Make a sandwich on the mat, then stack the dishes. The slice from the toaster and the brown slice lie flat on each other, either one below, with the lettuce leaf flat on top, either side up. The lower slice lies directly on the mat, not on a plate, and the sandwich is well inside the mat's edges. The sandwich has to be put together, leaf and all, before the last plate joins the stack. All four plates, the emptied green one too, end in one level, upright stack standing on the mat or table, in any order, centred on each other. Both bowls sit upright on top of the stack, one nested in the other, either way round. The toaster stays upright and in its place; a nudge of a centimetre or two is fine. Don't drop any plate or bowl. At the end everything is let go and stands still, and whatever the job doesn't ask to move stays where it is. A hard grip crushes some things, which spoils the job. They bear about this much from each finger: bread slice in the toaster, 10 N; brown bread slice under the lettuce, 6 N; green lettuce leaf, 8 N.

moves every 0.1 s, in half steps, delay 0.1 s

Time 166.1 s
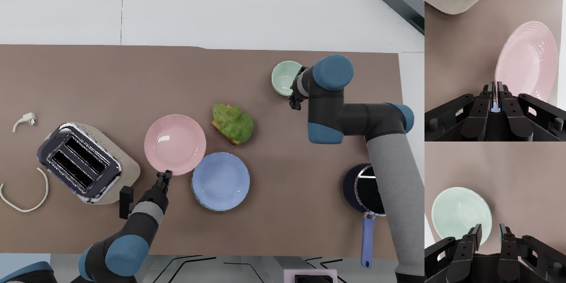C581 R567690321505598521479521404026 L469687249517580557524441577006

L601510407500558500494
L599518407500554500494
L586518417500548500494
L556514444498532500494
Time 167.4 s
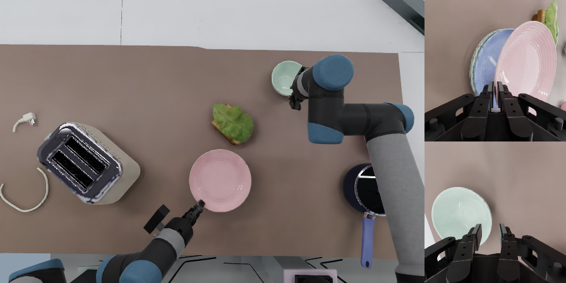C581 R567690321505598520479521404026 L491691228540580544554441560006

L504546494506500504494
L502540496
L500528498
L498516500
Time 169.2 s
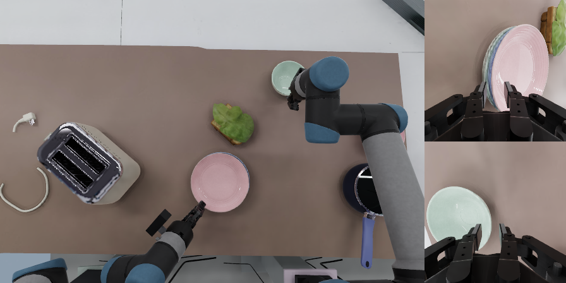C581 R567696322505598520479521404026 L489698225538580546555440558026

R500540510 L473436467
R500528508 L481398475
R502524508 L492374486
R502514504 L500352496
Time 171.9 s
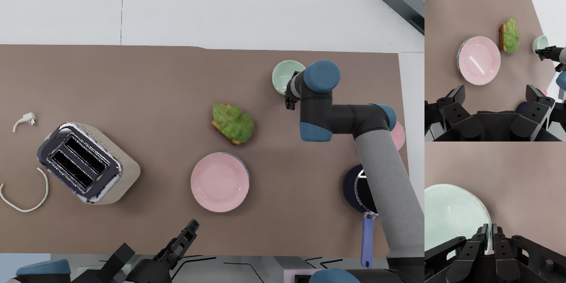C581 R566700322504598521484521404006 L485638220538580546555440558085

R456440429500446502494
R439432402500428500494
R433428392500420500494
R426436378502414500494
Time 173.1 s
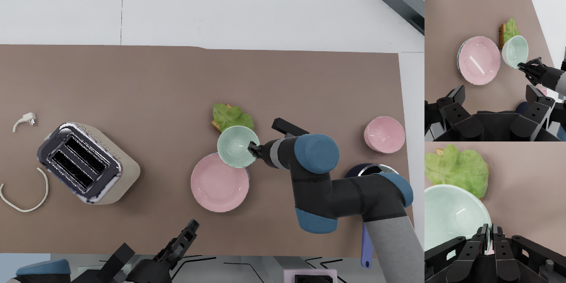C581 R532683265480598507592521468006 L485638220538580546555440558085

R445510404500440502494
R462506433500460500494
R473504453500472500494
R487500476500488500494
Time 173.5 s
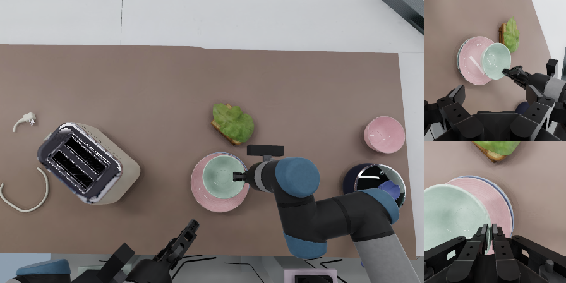C581 R524685249479598499598522501006 L485638220538580546555440558085

R494500486500494502494
R498498494
R498500494
R500498496
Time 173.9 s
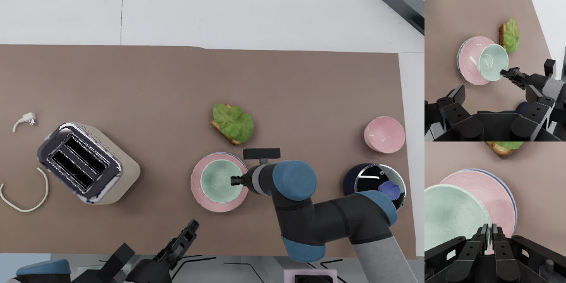C581 R522685248478598498597522505006 L485638220538580546555440558085

hold
hold
hold
hold
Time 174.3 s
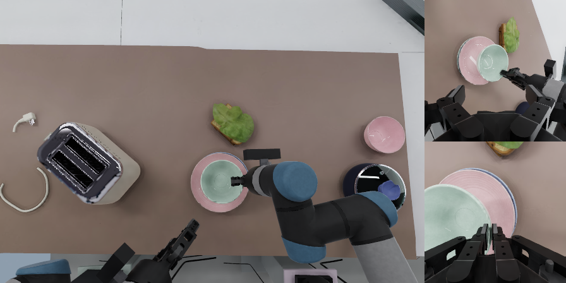C581 R522685247478598498597522505006 L485638220538580546555440558085

hold
R500516498502500500494
R500530498
R502544498504500498494
R502546498
R500540498
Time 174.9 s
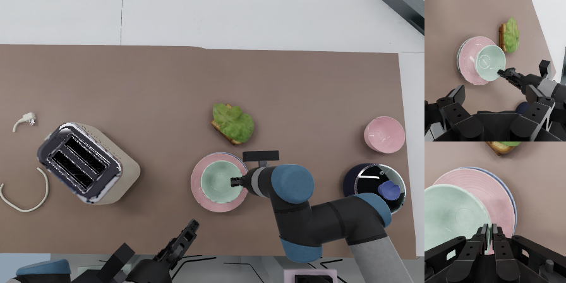C581 R523691247478598501598521505006 L485638220538580546555440558085

R500530498
R498516500
R500512500
R500506500500500500514
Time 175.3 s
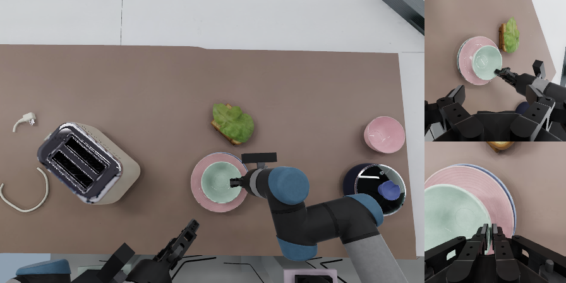C581 R523694247478598501598521505006 L485638220538580546555440558085

R500506500500500500514
R500504502500500500514
R500504502500500500505
hold
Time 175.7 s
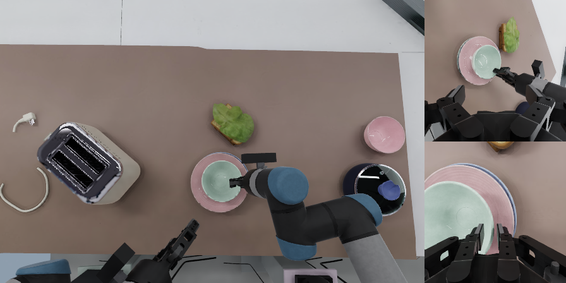C581 R523695247478598501597522505020 L485638220538580546555440558085

hold
hold
hold
R504488500
R506476500
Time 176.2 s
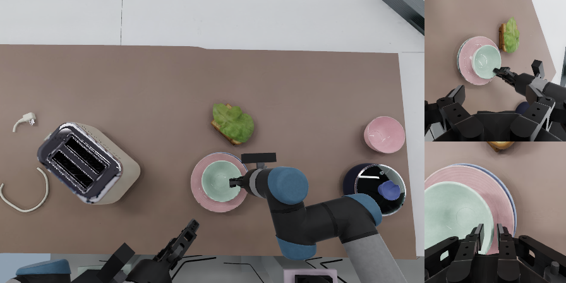C581 R523695247478598501597522505020 L485638220538580546555440558085

R510452500
R512438502
R526440507502500498508
R538454513502500498508
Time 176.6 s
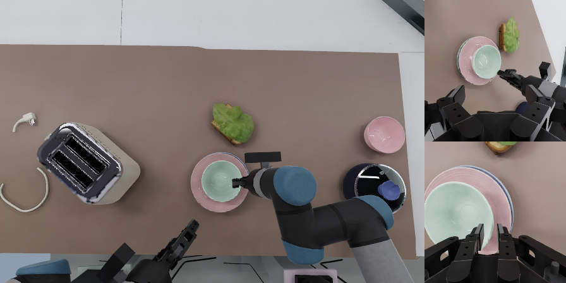C581 R525688246479598500598521505020 L485638220538580546555440558085

R573478526502500492508
R599492535502500490500
R630502548502500484500
R642504552502500484500
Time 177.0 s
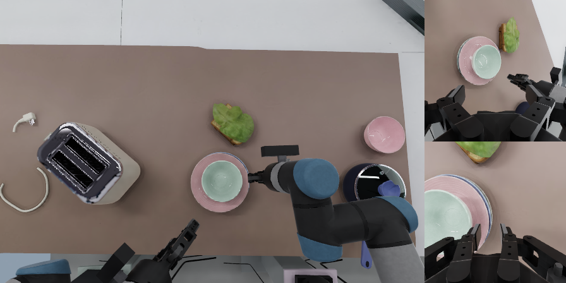C581 R538684251484599501598516506028 L485638220538580546555440558085

R652506555499500482500
R652506555500500484500
R652506555500502484500
R652506555501502482500
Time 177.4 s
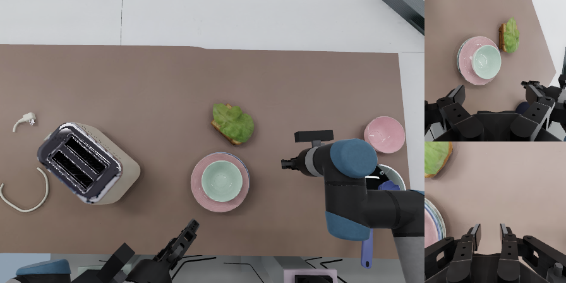C581 R569686262495600501600505505028 L485638220538580546555440558085

R652508555501500482500
R652508557501500482500
R652508557500500484500
R652506557499500482500
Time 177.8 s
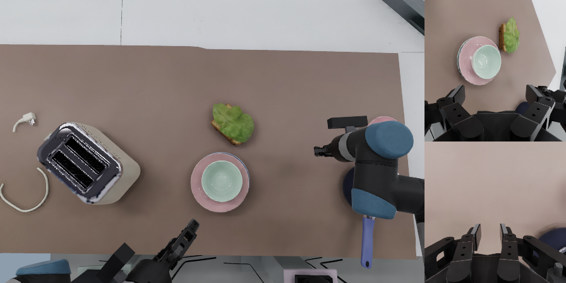C581 R593688271505600501600495505028 L485638220538580546555440558085

R652506557499500482500
R650506556501500482500
R632506550502500486500
R615504543500500488500
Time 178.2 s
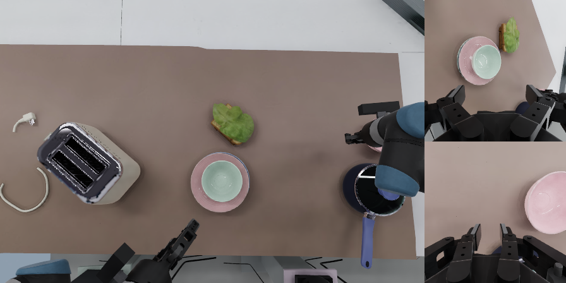C581 R620689281516599501599484505028 L485638220538580546555440558085

R579502530500500490500
R557502520500500492500
R524500511
R512498506
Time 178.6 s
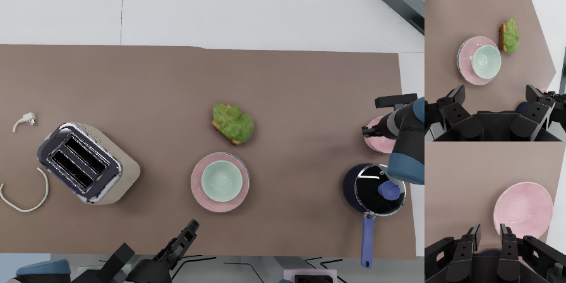C581 R634690286521598501598479505028 L485638220538580546555440558085

R502496502
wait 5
R504512502
R506526502
R510548502
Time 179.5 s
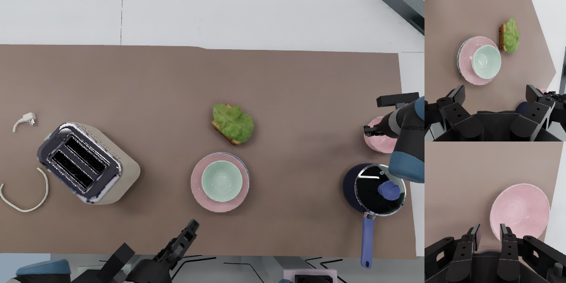C581 R635691286522598501597478505028 L485638220538580546555440558085

R510560502
R510558502
R508548500
R506536498
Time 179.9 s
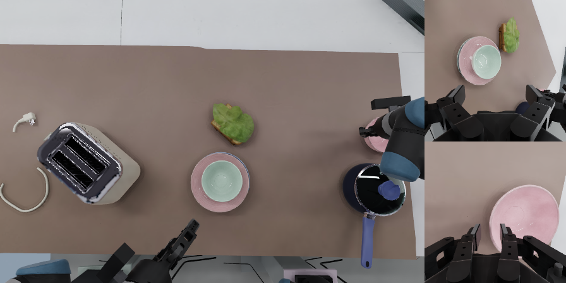C581 R637700287522598501597478505028 L485638220538580546555440558085

R504532498
R502522498
R500514498
R500508496500500502472
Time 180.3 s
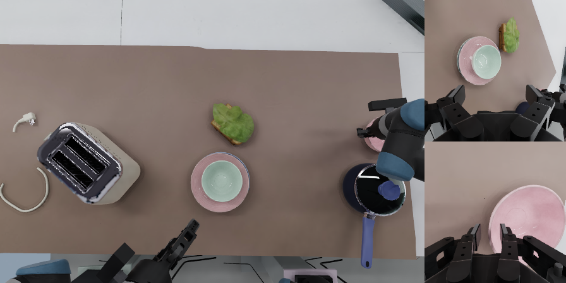C581 R638704287522598501597478505028 L485638220538580546555440558085

R500508496500500502472
R500508498500500502473
R498504500500500500488
R498502500500500500494
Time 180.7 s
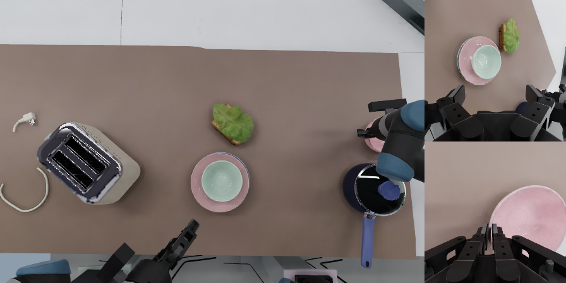C581 R638704287521598501598479505006 L485638220538580546555440558085

R498502500500500500494
R498502500500500500494
hold
R498490500
R498478498
R486450504500510500494
R474430511500522500494
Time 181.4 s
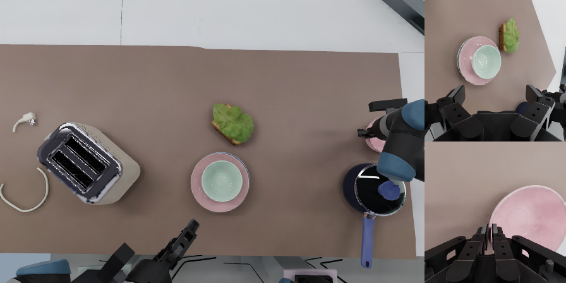C581 R637702287521598500598479504006 L485638220538580546555440558085

R449400522500542500494
R431386526502556500494
R409378529502570498494
R399384525502574498494
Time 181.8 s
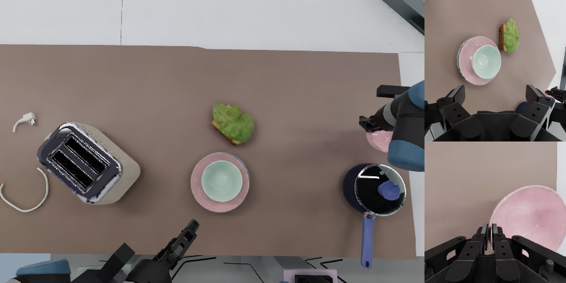C581 R628686290520598494595479478006 L485638220538580546555440558085

R380408510500578498494
R366428498502578498494
R353460480500576500494
R349478473502572500494
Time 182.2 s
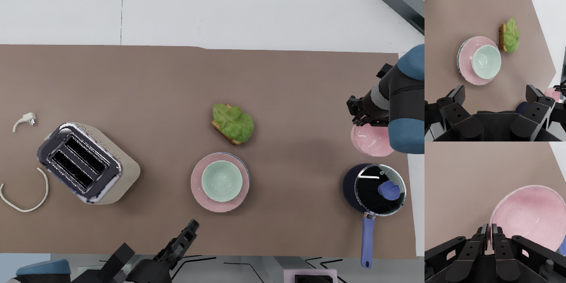C581 R606671291516598485573478436006 L485638220538580546555440558085

R349494467500570500494
R349494467502570500494
R349494465500570500494
R349494465502570500494
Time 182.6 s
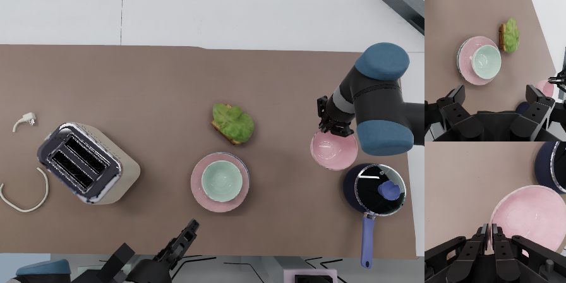C581 R578670285508598479538478410006 L485638220538580546555440558085

R349494463500570500494
R347494465502570500494
R349496459500572500494
R351498456500572500494
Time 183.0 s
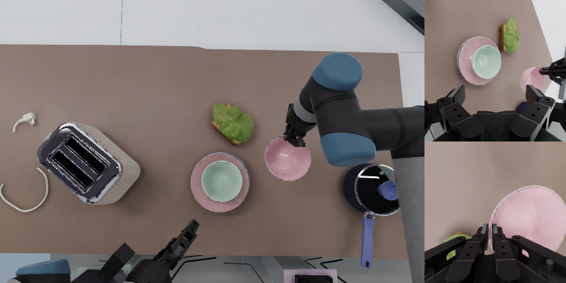C581 R547670278497598478489478403006 L485638220538580546555440558085

R362510438500572500494
R372520424502570500494
R401526417502562500494
R420526424502552500494
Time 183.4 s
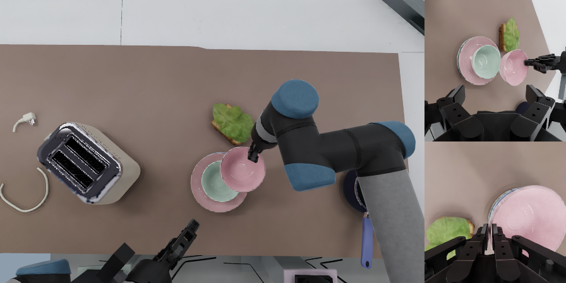C581 R524674266488598481448478417006 L485638220538580546555440558085

R450518445500534500494
R465510463500522500494
R486500484500510500494
R492496492
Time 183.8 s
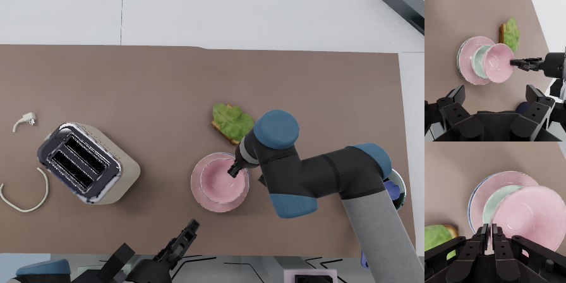C581 R518677258486597483435478427006 L485638220538580546555440558085

R498494498
R498494498
R498494498
R498494498
R500496498
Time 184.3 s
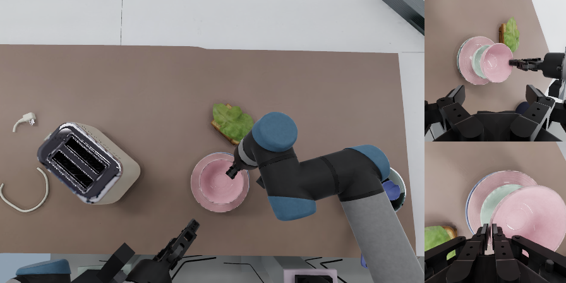C581 R517677258486598483434478428006 L485638220538580546555440558085

hold
hold
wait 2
R502510500
R504520502500500502494
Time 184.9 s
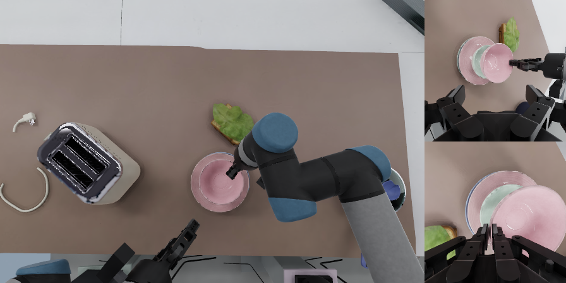C581 R517677258486598483434478428006 L485638220538580546555440558085

R506542502500500504494
R510554502498500506494
R508552502
R508542502
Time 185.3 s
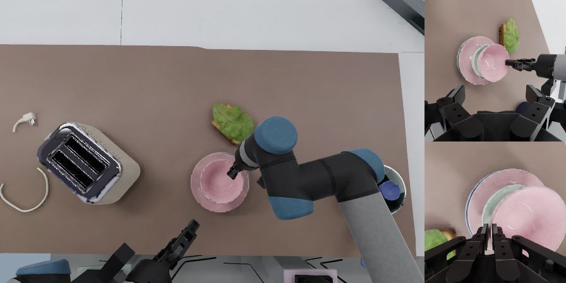C581 R518685258483597483435476428006 L485638220538580546555440558085

R504530502
R504526500
R502516502
R502512502
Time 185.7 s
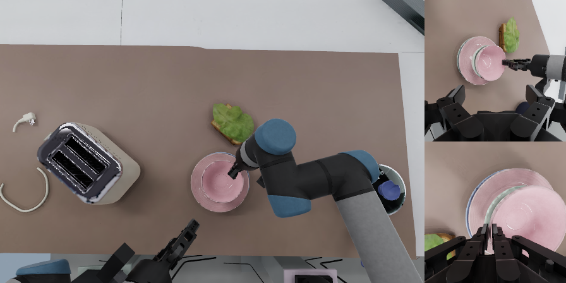C581 R518688258483597483435476428006 L485638220538580546555440558085

R502510502498500500514
R502508502500500500514
R502508502500500500514
R502506502500500500505
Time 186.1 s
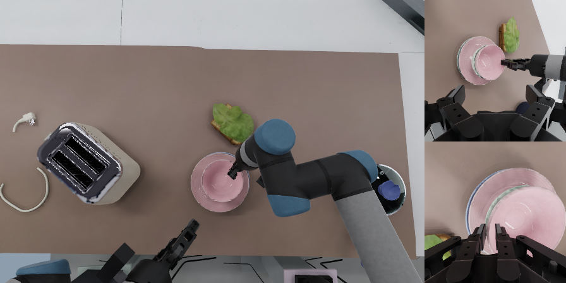C581 R518689258483597484435476427020 L485638220538580546555440558085

R502504500
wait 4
R502488502
R504476506
R510450510
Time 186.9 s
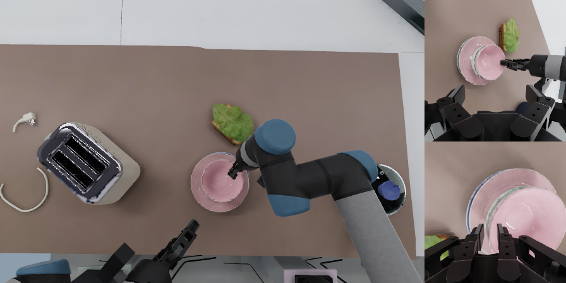C581 R519689258483597483435476428020 L485638220538580546555440558085

R512432512
R538410503
R560400490
R591388477502500500540
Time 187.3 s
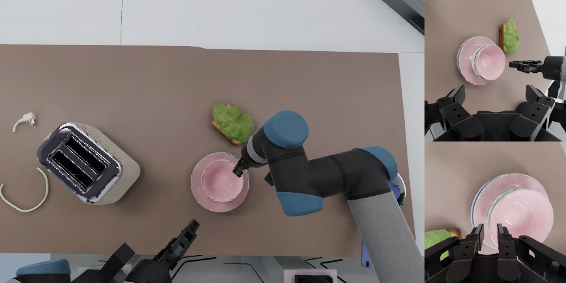C581 R523677259483597482435475428020 L485638220538580546555440558085

R601382471502500500540
R599390471502500500540
R585402473502500500540
R559432482502500500540
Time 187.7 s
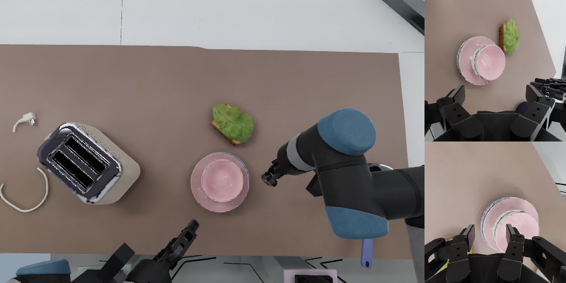C581 R540658254483597482435475428050 L485638220538580546555440558085

R540450487502500500529
R518476493502500500517
R508484498502500500506
R502492500
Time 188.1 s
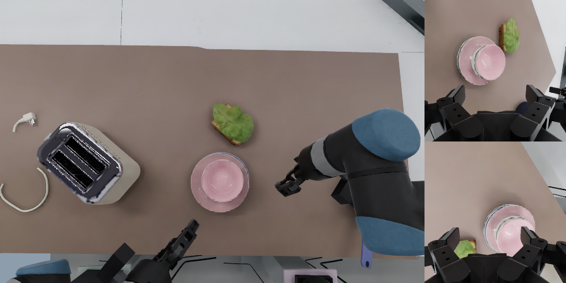C581 R547651252482597482435475428085 L485638220538580546555440558085

R502494500
R502494500
R500494500
R500496500
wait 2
